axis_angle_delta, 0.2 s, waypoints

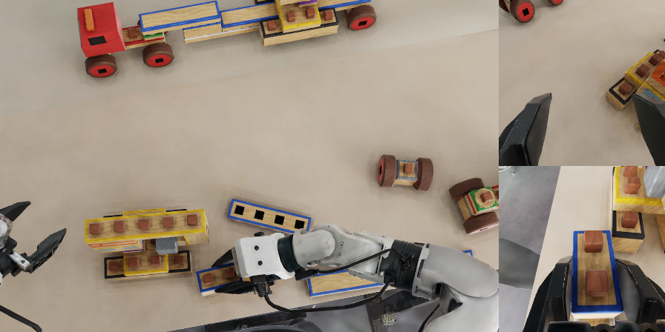R 197 46 43, -12 86 -50, 99 14 0, 31. L 287 281 120, 65 -56 -51, -65 -76 0, 62. Camera 70 17 929, 31 -3 -95, -10 -100 0

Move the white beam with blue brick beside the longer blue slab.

right position: 0.0 0.0 1.8; gripper: 0.0
left position: 0.0 0.0 0.0; gripper: 6.2
